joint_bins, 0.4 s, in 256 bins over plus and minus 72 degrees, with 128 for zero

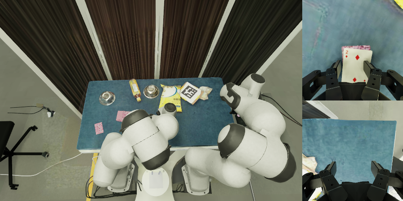R joints -11 -16 -20 -148 -7 133 16, 366 -466 211, 1 0 -100, -100 -7 -1, 68. L joints -99 23 43 -148 -47 159 -86, 289 -56 17, 1 0 -100, 47 -88 0, 46. Camera -133 39 1189, 48 2 -88, 3 -100 0

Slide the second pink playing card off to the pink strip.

128 128 128 128 128 128 128 203 112 119 147 125 145 125 116 137
